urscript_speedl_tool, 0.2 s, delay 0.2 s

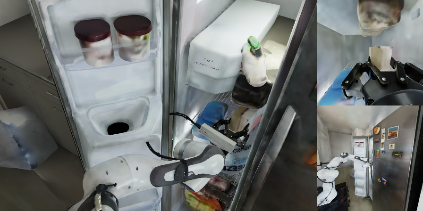R 322 771 732, 65 -17 74, 75 5 -66, 60. Camera 905, 0 68 73, 100 0 0

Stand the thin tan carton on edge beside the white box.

speedl(in_tool([-0.024, -0.007, 0.062, 0.02, -0.01, -0.02]), a=5)
rq_move(188)
